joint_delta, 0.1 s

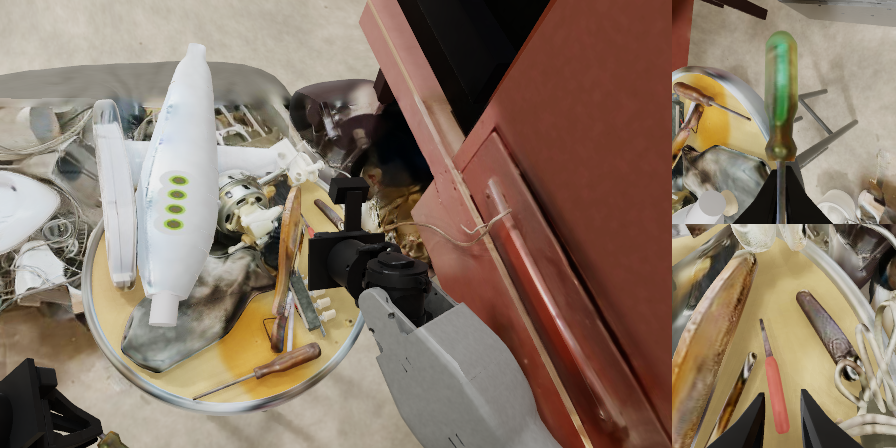R joints 9 -5 10 103 -29 -45 -26, 544 -170 15, 68 0 -73, -13 -98 -12, 22. L joints 19 57 -50 -110 -33 -42 50, 393 141 82, -12 -59 -80, -20 80 -57, 5. Camera 286 34 600, 41 -34 -85, -37 -91 19

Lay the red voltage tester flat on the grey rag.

R499500500499500500500483 L500500500500500500500495
